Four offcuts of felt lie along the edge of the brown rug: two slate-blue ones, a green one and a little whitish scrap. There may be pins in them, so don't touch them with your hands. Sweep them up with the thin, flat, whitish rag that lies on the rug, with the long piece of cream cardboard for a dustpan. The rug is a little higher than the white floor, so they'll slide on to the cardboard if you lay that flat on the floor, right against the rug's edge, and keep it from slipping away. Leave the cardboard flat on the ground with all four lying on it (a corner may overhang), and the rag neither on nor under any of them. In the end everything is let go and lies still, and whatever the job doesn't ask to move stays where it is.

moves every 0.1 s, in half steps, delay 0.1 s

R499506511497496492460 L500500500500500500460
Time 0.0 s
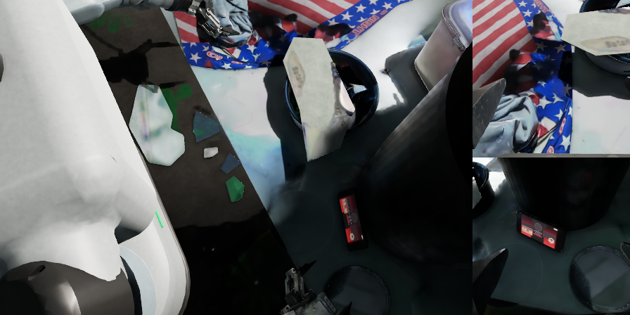C573 R552717255564555553563502422102e439628172 L503722413579560512516499401101e367660358

R500510522494490484460 L500500500500500500460
R498520537493486479460 L500500500500500500460
R497524543491482473478 L500500500500500500464
R495526547492482471490 L500500500500500500476
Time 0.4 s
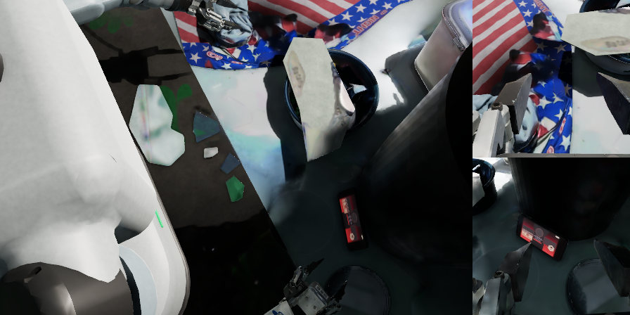C573 R552719260566549556569488429057e440632174 L503722413579560512516499401054e367660358

R498528546490482471500 L500500500500500500488
R497528547490482471500
R500528547492482471500
R500528547491482473500
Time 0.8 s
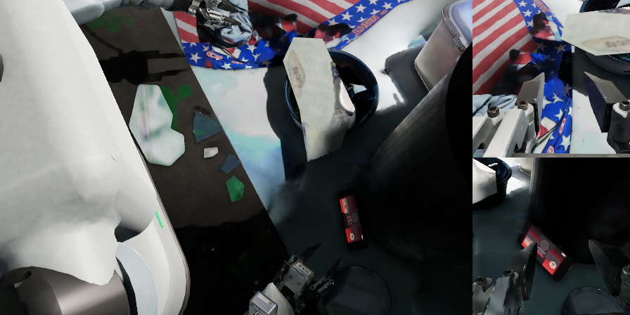C573 R551723270568538563573467441051e443640178 L503722413579560512516499401036e367660358

R501528545490482471500 Le495494511
R501526545490482471500 Le495492511
R501528545489484472500
R502526546490482471500
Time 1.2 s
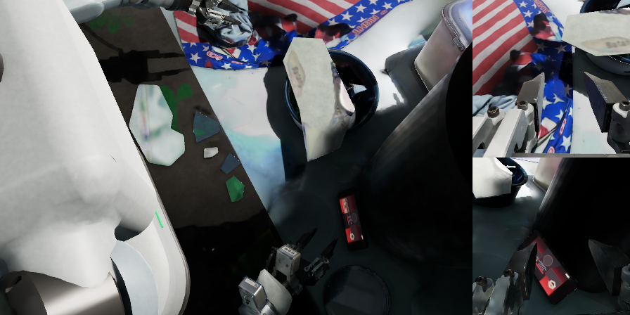C573 R551728280566529569571446455051e447649183 L504722413579560512516499401036e366660360

R501526547492482471500
R503528544490482471500
R502526546490482471500
R504526546490482471500
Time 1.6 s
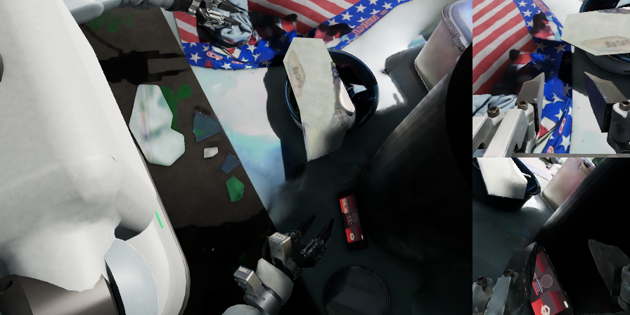C573 R551733289561520577562428469051e452657190 L504722413579560512516499401036e366660360

R504526546490482471500
R504526546492482471500e558526523
R504526546492482471500e562524523
R504528546487480472500 Le495494511
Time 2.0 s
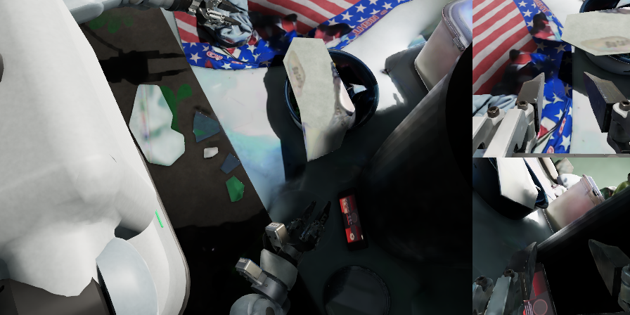C573 R551738300552511584545412484051e462665197 L504722413579560512516499401036e366659360

R507526546487482472500 Le495492511
R508524548490482471500
R506526547490482471500
R509526545490482471500
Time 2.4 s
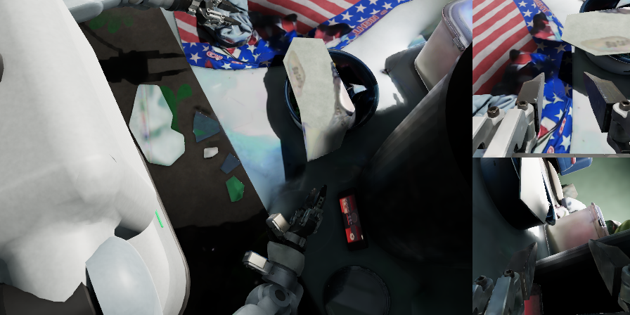C573 R551742309544508590528404496051e471668203 L503722413579560512516499401036e366659361

R509522540491484473500e557512534
R508516529493490483500
R504514524494492490500
R504512520497494492500
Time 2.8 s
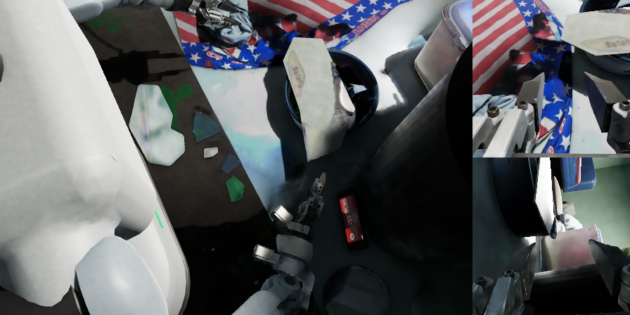C573 R553746316536508593512401504051e480671209 L504722413579560512516499401036e366659361

R505508522499496493500
R505510518
R504508515497496496500 Le495494511
R502506514498496495500 Le497492512
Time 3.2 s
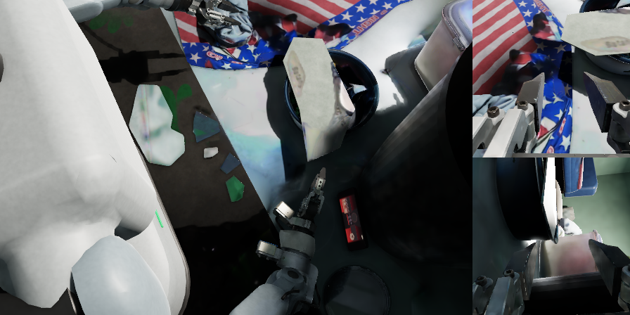C573 R554748319534508594507400505051e483672213 L504722413579560512516499401036e366659361

R505504513
R501508516499498497500
R501506512
R502502505
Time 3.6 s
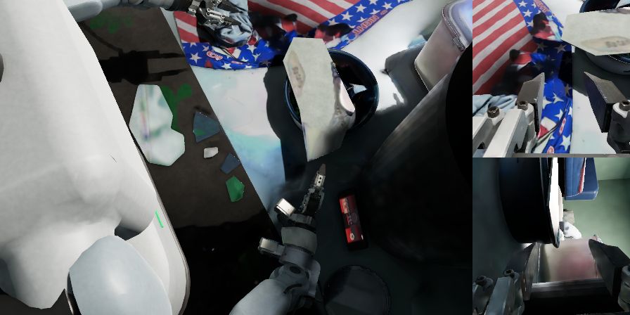C573 R554749322532507594505400506051e485673215 L503722413579560512516499401036e365658362

hold
hold
hold
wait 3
R505504518501498498489
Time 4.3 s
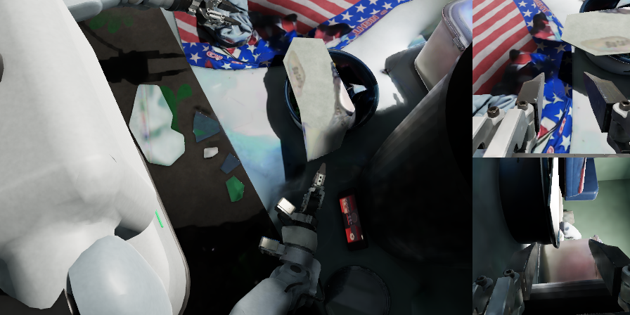C573 R554749322532507594504400506051e486673218 L504722413579560512516499401036e365658363

R510510534501498498489
R517512548500500500487
R518514549498500499492
R517512542498500499487
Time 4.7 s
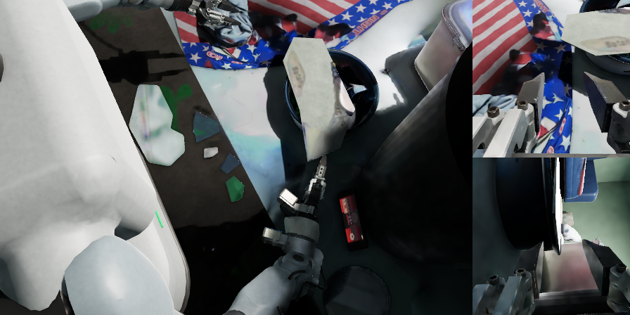C573 R556751329531507595504400506037e488675223 L504722413579560512516499401036e365658363

R516508535500502500491
R512506521499502502468
R504504515499500502472
R503502504500500500484
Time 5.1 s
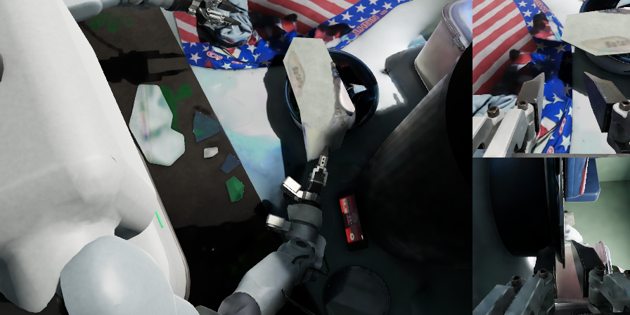C573 R559752336532507595504400506010e490676230 L504722413579560512516499401036e365658363

R502504501
R499506497
R499504497
R499498497501500498498
R499490497503500495498
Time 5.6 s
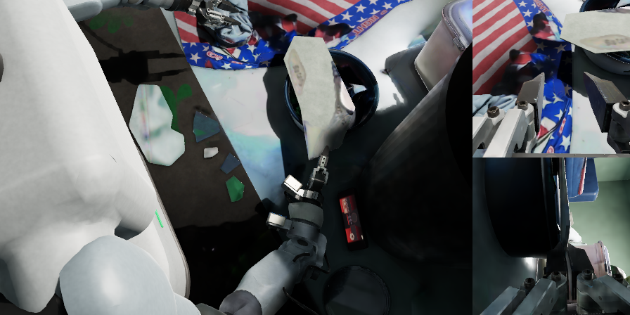C573 R559751337532506595503400505003e491676230 L504722413579560512516499401036e365658363

R497482496506500496498
R497474496507500499499
R495472496506500501499e501494476
R496472494e500494473
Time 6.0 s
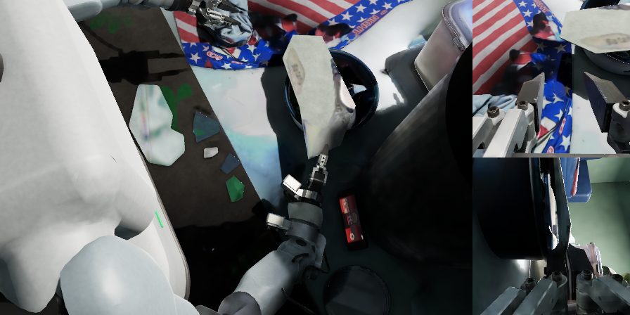C573 R559747336532502595501400501002e490676229 L504722413579560512516499401036e365658363

R492486498
R496492500
R501496498
R502498496
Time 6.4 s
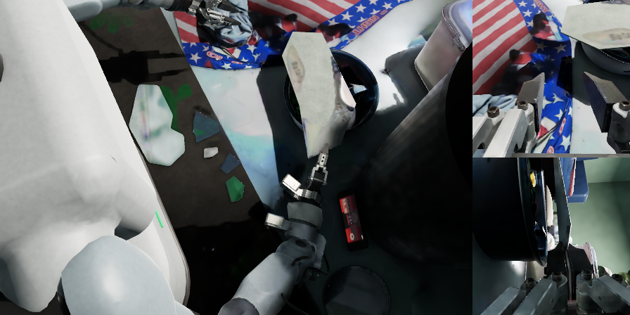C573 R558745336532501595501400501002e490675226 L504722413579560512516499401036e365658363

R503500495
R504500495
R504500497
hold
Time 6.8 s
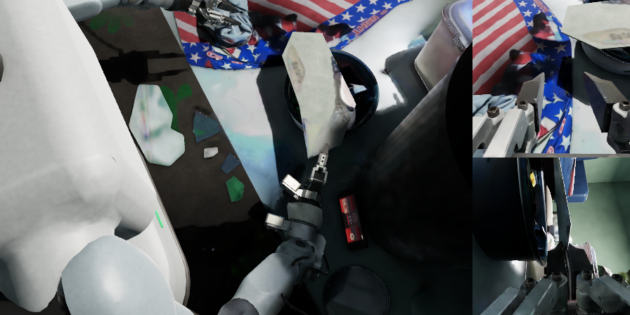C573 R558745336532501595501400501002e490675226 L504722413579560512516499401036e365658363

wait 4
R486498484502494501499
R471498468504490502499
R458506453499486502499
R447510450499482502499
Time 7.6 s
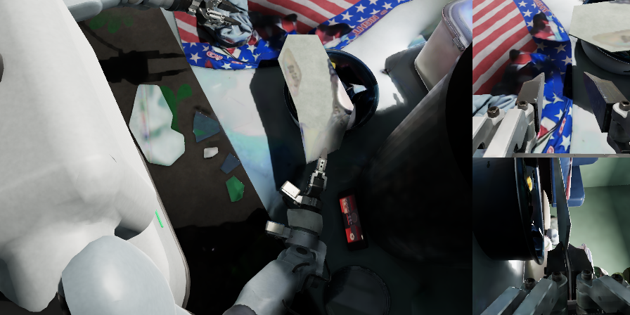C573 R554744330526500596502400499002e491674222 L504722413579560512516499401036e365658363

R456504458500486500499
R457506459497486501499
R447504454499482502499
R453504455500486500499
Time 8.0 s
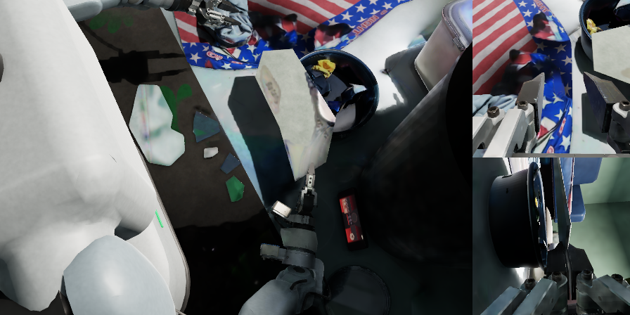C573 R546744322517500599502400499002e491671216 L504722413579560512516499401036e365658363

R452510457496486500499
R447512454494484499499
R460516463487488498499 Le497494512
R470524479483492498499 Le497492512
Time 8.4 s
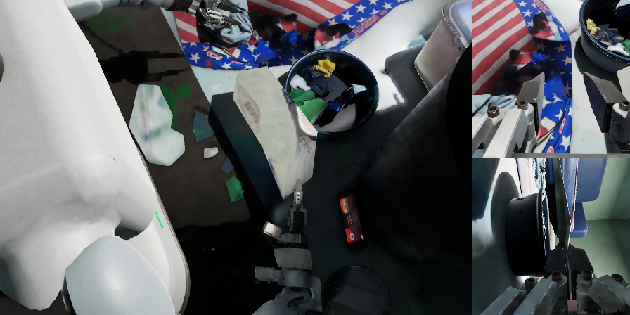C573 R538746312507504600501400504002e491668209 L504722413579560512516499401036e365658363

R481522493482496496499
R491526500478498494499
R497520505482500496499
R503514508487500496499
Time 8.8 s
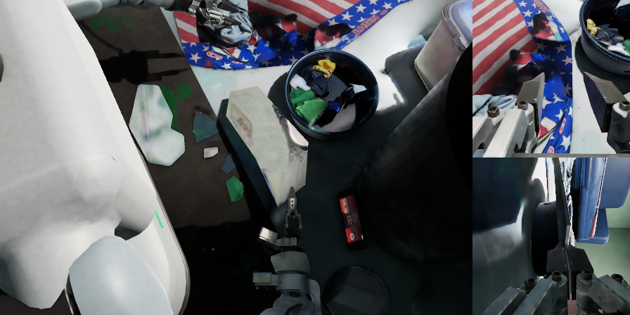C573 R536752310506518598498402519002e490665203 L504722413579560512516499401036e365657364

R501510507490500497499
R500506504495500497499
R497508501487500500514
R496514498478500505513e503478470
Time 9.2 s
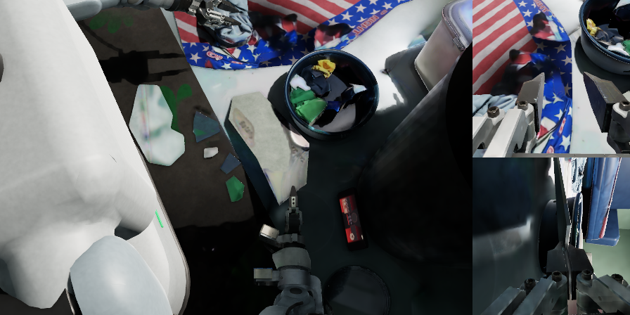C573 R537755310506526596496404527003e490664201 L504722413579560512516499401036e365657364

R496518498472500507521
R493530501468498507514
R492538503468500507517 L486506489501508503500
R496544503468500507511 L471514477505514504500e474468521
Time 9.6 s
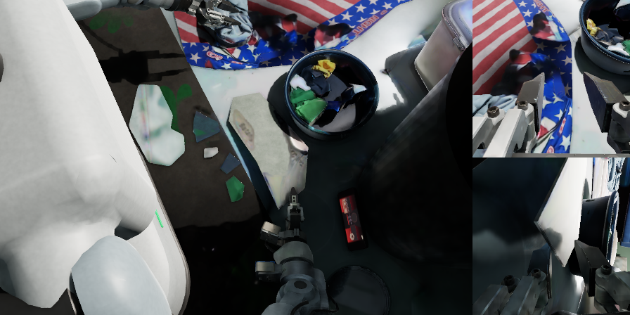C573 R537762309506548588501412548026e491661197 L503722412579560511515499401036e364656365

R496542505472500507510 L454522467505520507500
R499534511479500506506 L446528456505524509500
R498518513489500504500 L461520470504518506500
R497504496 L461520470504518506500
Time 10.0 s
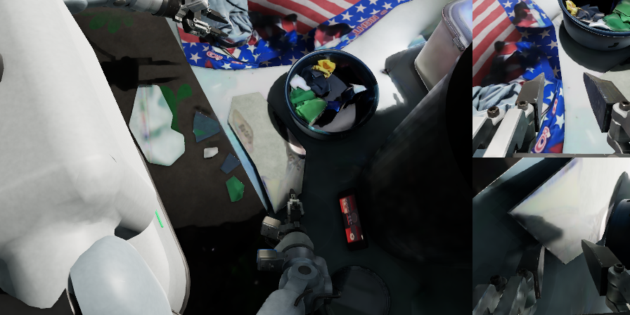C573 R537770308504564577505423563037e491661198 L495726406577563503501503400036e358649369

R494502479 L452524461505524507500
R494502479 L459524471503516508500
R495500473e509482482 L459524471503516508500
R494498466e510478476 L452524461505524507500
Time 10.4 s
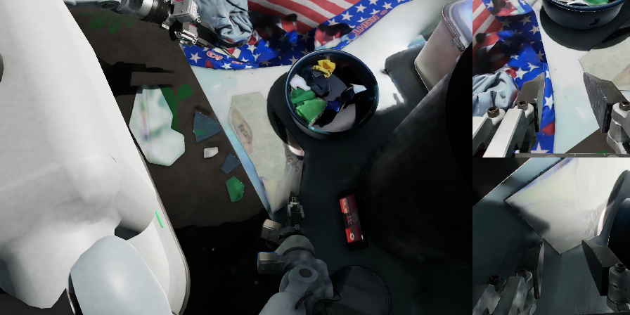C573 R537770305504564577506423563038e492660197 L487730399574567494486507401036e354642372

R494502471 L461522470504518506500
R493492488492510507507 L459522471504516506500
R489482495485520517507 L451524463505522507500
R492478503491512514505 L459522469503518508500
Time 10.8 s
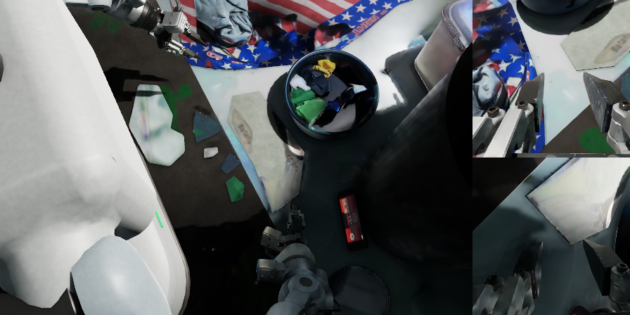C573 R537770300505568573513427567042e492657193 L479733393571569487473509404036e352637375

R497478507491512514515 L461522470503518508500
R498482499486520520514 L453526464505524507500
R497482505492514512509 L461524470504516506500
R496488509490514511516 L459524471504516506500
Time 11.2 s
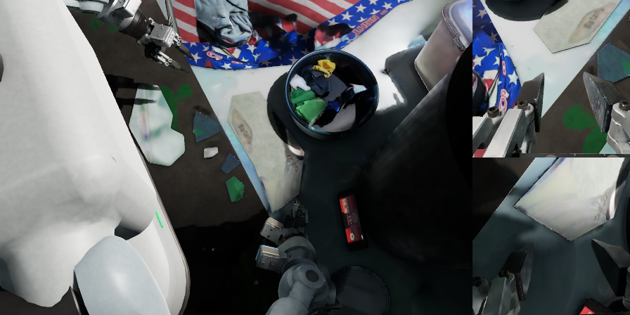C573 R537766300505574567529435570057e490656191 L471738386565573480459511409036e351632378

R492494507484520519515 L453526464505524507500
R494488517491514514510 L460522472503516508500
R498492519491514514517 L461522470504516506500
R499502511487522518515 L451528463505524507500
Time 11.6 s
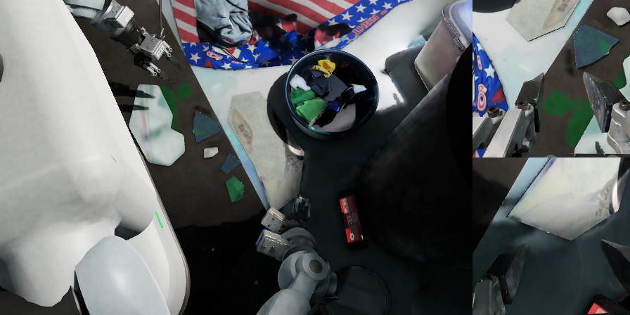C573 R536765300505581559544446571074e489658192 L463742380559577474448512416036e351629380

R500496518492514512510 L463522471504516506500
R497502514491514514517 L462522473504516506500
R498510513486522520515 L453528464505524507500
R499506515491514514510 L462522473504518506500
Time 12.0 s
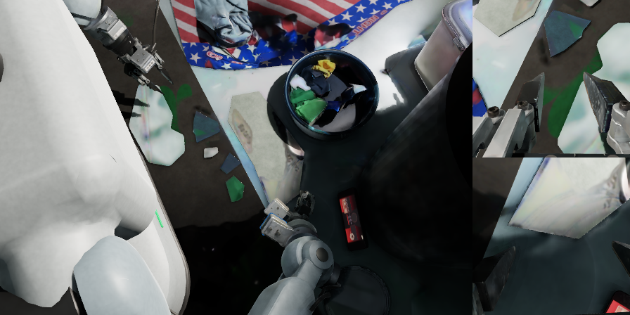C573 R536766301502586550560458569094e489661196 L455747373551580469435512425036e351627383

R502506514491514514500 L462524473504516506500
R499516506484522519500 L454532467505522507500
R500508513491516514500 L465524472504516506500
R500510513491514514500 L468524474504518506500
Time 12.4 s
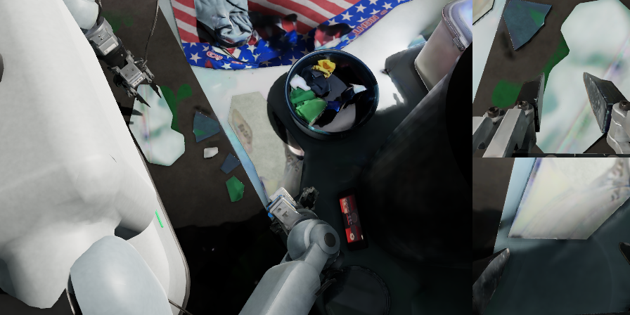C573 R536768304498590543572471563100e490665203 L446752367543583465425511435036e352626385

R499518506484520519500 L461532470505524507500
R499510515491516514500 L470526474504516506500
R501512512492514512500 L469526476503512504500
R497518505488518516500 L468532475503512504500
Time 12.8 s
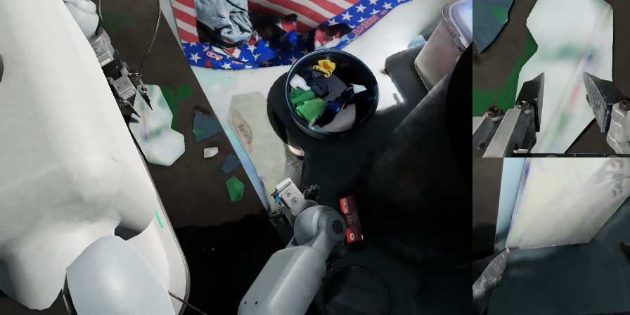C573 R536771305493593536582484556100e491668210 L440758361535586462417510445036e353626386

R498514513489516514500 L467532473502510505500
R502510510493510510500 L478528481502506501500
R499508506495506506500 L486524487
R497506505496504505500 L486522489
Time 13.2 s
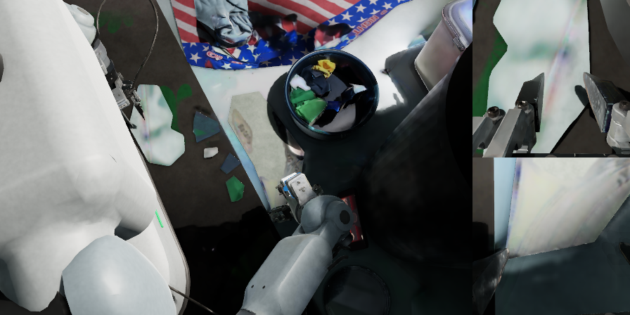C573 R536773306488594531588495548100e493671216 L434764357531587462413509451036e353628385

R497504507498504504500 L491518491
R496504505 L494514495
R494504504498502504500 L495512496
R496502505498502504500 L495512496
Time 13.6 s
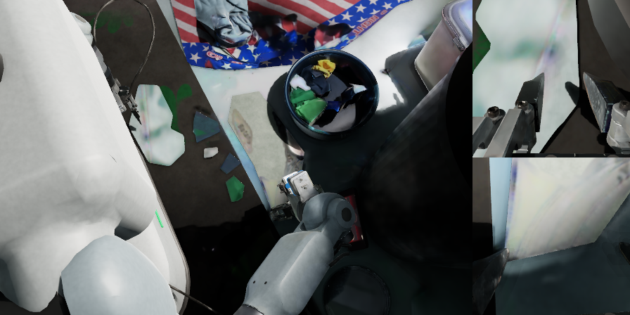C573 R536774306487595529589498546100e494671217 L431767355531587462413509451036e353630383

R497502507498502504500 L495512496
R497502505498502504500 L495512496
R497502505 L497508496
R496502505 L501504498
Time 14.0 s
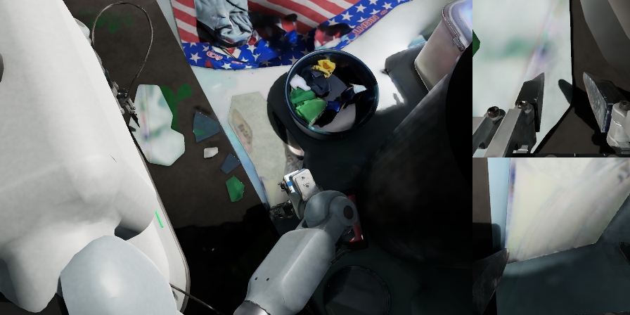C573 R536775307486595528590500544100e494671219 L429769354531587462413509451036e353631382

R496500505 L504502502
R496500505 L504502502
R496500505 L504502502
R496500503
hold
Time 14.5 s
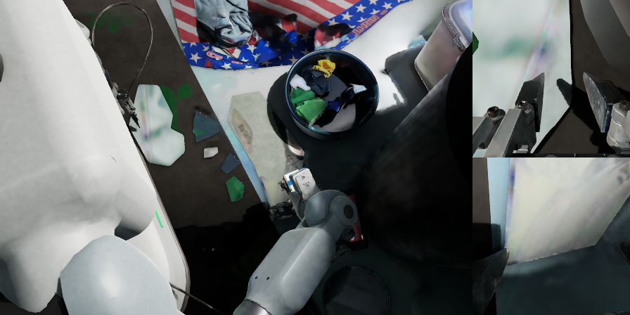C573 R536775307486595528590500544100e494672219 L430769354531587462413509451036e353631382

hold
R491500500500504500500 L499500502
R484500501498506499500 L496500503
R482506500 L496504505
R486508502500504500500 L496508505
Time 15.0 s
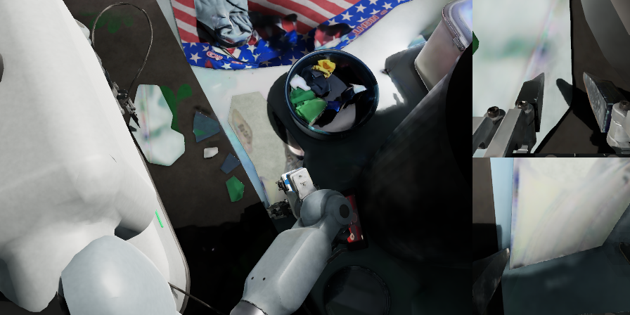C573 R534775307486595528591501542100e493672219 L429769354531587462413509451036e353631382

R487510500 L497510505
R491508500 L499506502
R498510499 L499508502
R499514497 L500512500
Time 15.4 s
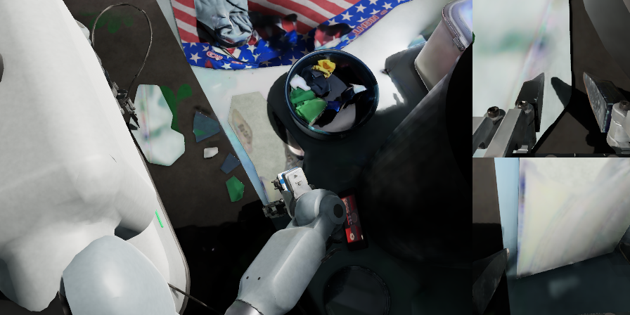C573 R532777307487595528591501541100e491673219 L429771354531587462413509451036e353632382

R499512497 L500510500
R498508499 L500504500499500502464
R497506496 L500500500499500502464
R498506495499502502488 L494502499501500503476
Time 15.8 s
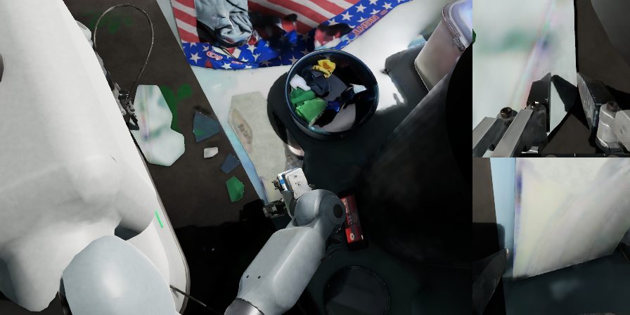C573 R532778308487595529591500541101e491673220 L429772354531587461413509451016e354633381

R496506494499502502488 L497502505502500501492
R495506493499500502491 L499500502500500500492
R493508492497500501493 L497500501500500500492
R493508492497500501493
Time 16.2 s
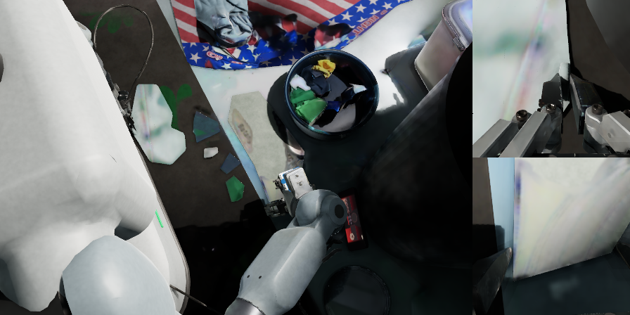C573 R533777308487595529592500540096e491673220 L429772354530587462413509451009e354633382

R493508492497500501493
R493508492
R493508492
R493508492
R493508492
R493508492
R493508492497500501504
R493508492
R495506493499500502514
R495502493499500502506
R496500494497500501505
R500498496
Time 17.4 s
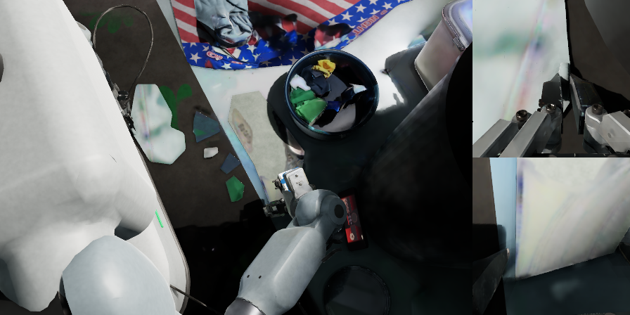C573 R532777308486595528592501540100e491673220 L429772354530587462413509451009e353633382

hold
hold
hold
hold
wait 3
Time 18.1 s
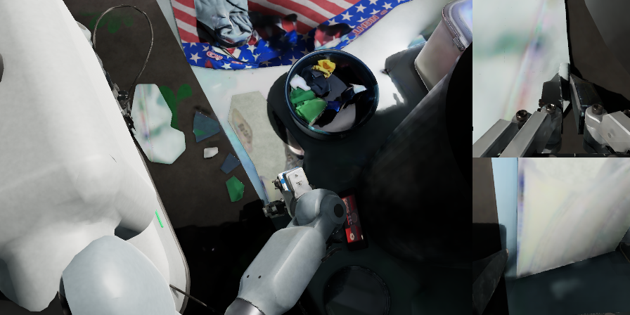C573 R532777307486595528592501540101e491673220 L429772354530587462413509451009e353633382

hold
R501500498
R504502497
R504504497
R503508499
R500506500502500501487
R498506499500500500486
R495506497500500500490
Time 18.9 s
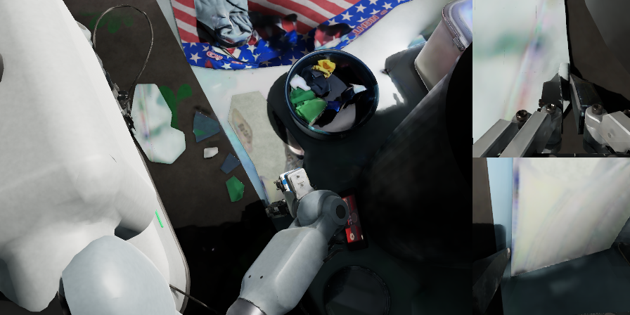C573 R534777308487595529592500540096e492673220 L429772354530587462413509451009e353633382

R491508496499500502495
R489508495499500502495
R489508495499500502495
R491508496499500502505
R491510496
R489510495
R489508495
R491508496
R491508496
R489510495
R489510495
R491508496
R491508496
R489504495 L505498494497502505492
R489498495 L510496489496504509492
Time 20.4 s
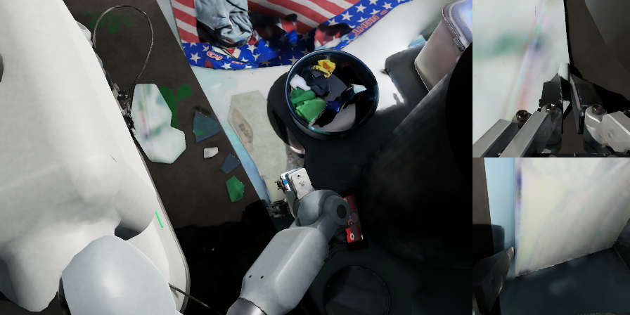C573 R534777308487595529592500540093e492673220 L429772354530587461413508451009e354634382

R490498493 L519494478491508514492
R492498494498500499500 L526490468489510519492
R493500492 L538490467489512519492
R490502493498498499500 L539492466489512519492
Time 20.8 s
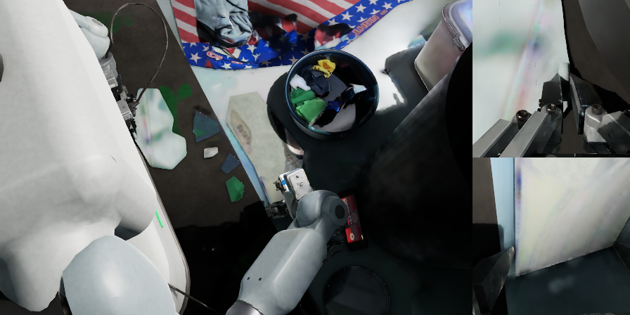C573 R533776307487595528592501540092e491672219 L431771350516588455410493456009e359639384

R493502492496498498500 L539496461490510520492
R493502492 L538498458490510520492
R492502494498500499500 L539498457490512520492
R492502494 L536500462492512516492
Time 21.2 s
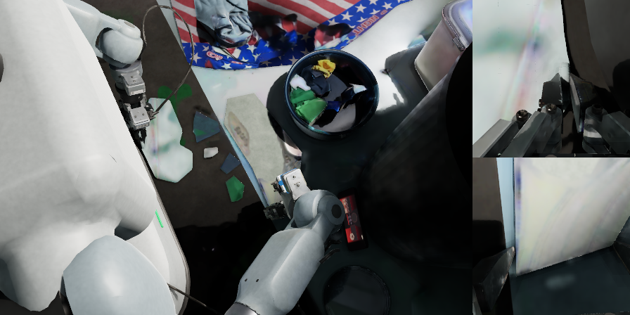C573 R532776305488596526591500541092e491672218 L436771343498585448410476464009e368649385

R493502497 L530500470495508511492
R495502496 L521502475497504507492
R497502496 L517502475497504505492
R496502498 L514500476497504505492
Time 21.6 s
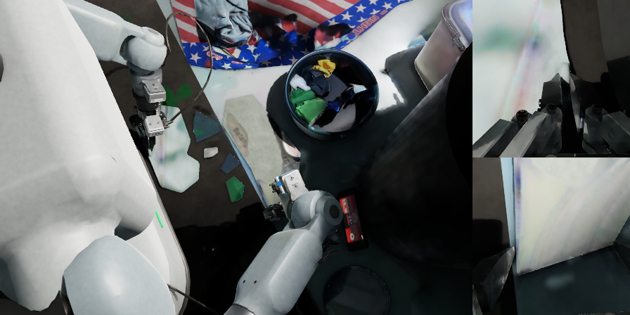C573 R531776305488596526591500541091e490672217 L441771337489583445410468470009e376656384

R498502499 L514498480498504504492
R498502499 L512498484498504504492
R498502499 L511498483
R498502499 L511500483498502504492
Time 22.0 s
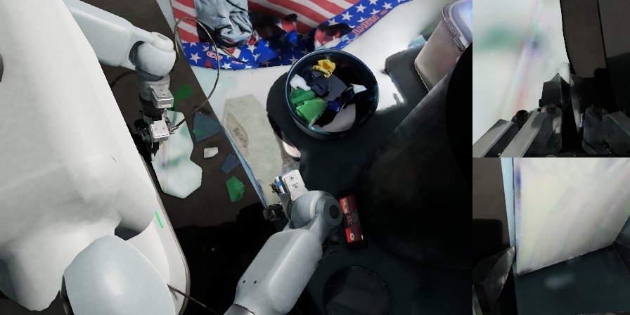C573 R531776305489596526591500541091e490672217 L443771334485582445411465472009e380659383

L509500482e523508511
L511500487499502502492e521502517
hold
hold
